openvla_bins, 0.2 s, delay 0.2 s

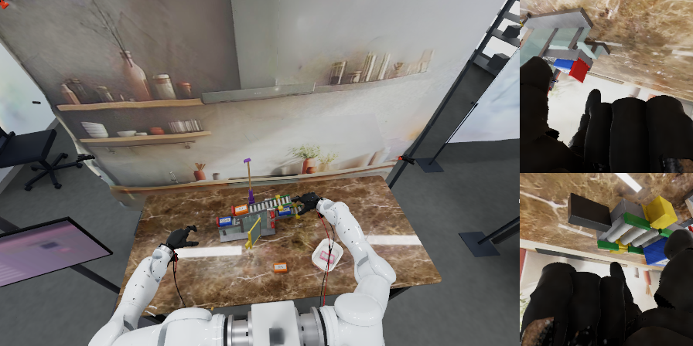R 225 193 1285, -65 57 50, 15 74 -66, 62, tips -14 -100 214, 0 -185 202, -24 -127 100, -12 -129 91, 9 -120 82. L -331 330 1173, 80 22 56, -25 -73 64, 54, tips -41 110 206, -24 174 201, -28 125 101, -16 122 93, 2 118 86. Camera 1237, -2 -66 -75

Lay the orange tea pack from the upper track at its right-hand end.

128 121 116 128 128 128 171 128 128 128 128 128 128 128 128 128 128 128 128 128 128 128 128 128 128 128 128 128 144 128 128 128 128 128 128 128 128 128 128 128 128 128 128 128
